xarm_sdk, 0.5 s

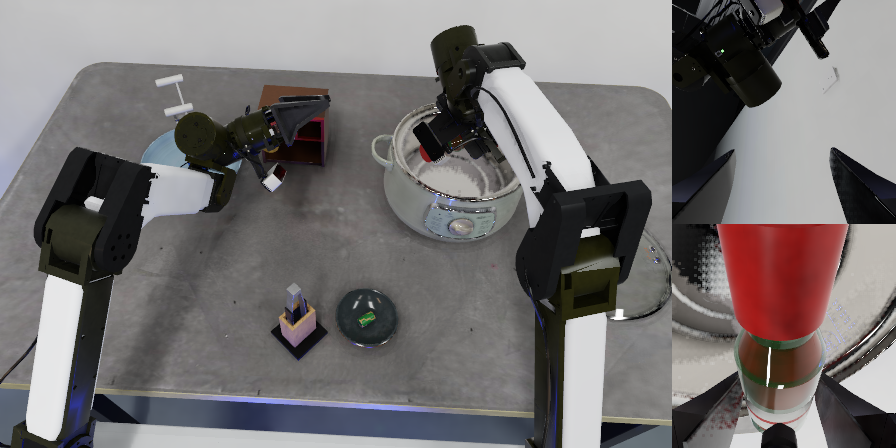R 530 -238 162, 46 -27 -84, 81 52 27, 42. L 487 11 249, 24 -91 34, 84 2 -54, 55. Camera -78 -30 726, 58 2 -81, 5 -100 1
right.set_servo_cartesian([529.9, -238.0, 162.3, 162.0, 27.4, 114.2])
right.set_gripper_position(404)
left.set_servo_cartesian([487.3, 10.8, 248.5, -58.3, 50.2, -139.6])
left.set_gripper_position(526)

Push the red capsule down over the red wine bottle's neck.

right.set_servo_cartesian([529.9, -245.5, 130.6, 163.8, 30.0, 115.4])
right.set_gripper_position(0)
left.set_gripper_position(527)
